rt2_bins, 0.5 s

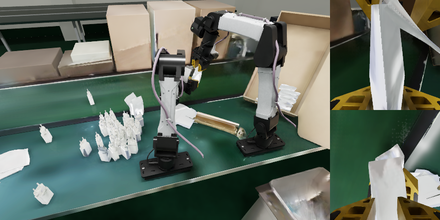R 376 -50 213, 22 11 -97, -87 -42 -25, 19. L 376 -41 140, 44 -90 -6, -90 -44 3, 21. Camera -361 305 613, 74 -19 -65, -24 -97 0

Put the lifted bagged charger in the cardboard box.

0 127 129 130 129 128 129 171 129 129 126 128 130 129 255
